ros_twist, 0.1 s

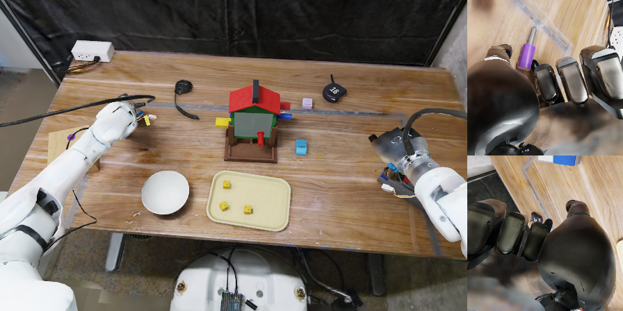R 438 -325 239, 28 -22 -93, -96 -15 -26, 35, tips 3 -135 244, 3 -179 244, 13 -139 144, 30 -147 140, 45 -146 122. L 673 424 11, 1 62 -79, 100 -2 0, 33, tips -41 137 239, -40 178 238, -17 145 149, 0 151 138, 18 158 128. Camera 38 19 900, 52 2 -86, 4 -100 0

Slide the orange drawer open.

right_twist: {linear: {x: 0.000, y: 0.000, z: 0.000}, angular: {x: 0.00, y: 0.00, z: 0.00}}
right_gripper: {position: 0.036}
right_thumb: {thumb_x: 0.000, thumb_y: 0.000, thumb_z: 0.000}
right_index: {index_x: 0.000, index_y: 0.000, index_z: 0.000}
right_middle: {middle_x: 0.000, middle_y: 0.000, middle_z: 0.000}
right_ring: {ring_x: 0.000, ring_y: 0.000, ring_z: 0.000}
right_little: {little_x: 0.000, little_y: 0.000, little_z: 0.000}
left_twist: {linear: {x: 0.009, y: -0.010, z: 0.022}, angular: {x: 0.00, y: 0.00, z: 0.00}}
left_gripper: {position: 0.037}
left_thumb: {thumb_x: 0.000, thumb_y: 0.000, thumb_z: 0.000}
left_index: {index_x: 0.000, index_y: 0.000, index_z: 0.000}
left_middle: {middle_x: 0.000, middle_y: 0.000, middle_z: 0.000}
left_ring: {ring_x: 0.000, ring_y: 0.000, ring_z: 0.000}
left_little: {little_x: 0.000, little_y: 0.000, little_z: 0.000}
